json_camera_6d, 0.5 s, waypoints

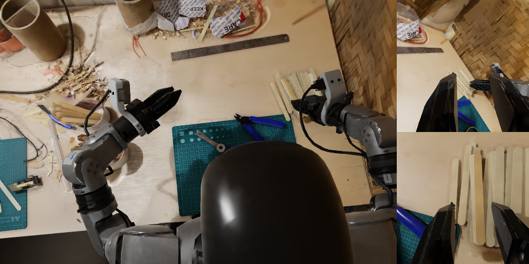R 250 -76 768, -44 -34 83, 89 -26 37, 34. L -51 -79 628, 74 -63 24, 49 27 -83, 31. Camera 759, -2 -28 -96
{"right": {"position": [0.250, -0.076, 0.768], "rotation": [-0.086, -0.904, -0.419, 0.893, -0.256, 0.369], "gripper": 0.034}, "left": {"position": [-0.051, -0.079, 0.628], "rotation": [-0.457, -0.734, -0.503, 0.488, 0.266, -0.832], "gripper": 0.031}}

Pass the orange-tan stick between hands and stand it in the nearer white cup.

{"right": {"position": [0.254, -0.087, 0.763], "rotation": [-0.082, -0.887, -0.455, 0.902, -0.260, 0.344], "gripper": 0.034}, "left": {"position": [-0.041, -0.082, 0.626], "rotation": [-0.462, -0.735, -0.497, 0.461, 0.279, -0.842], "gripper": 0.030}}
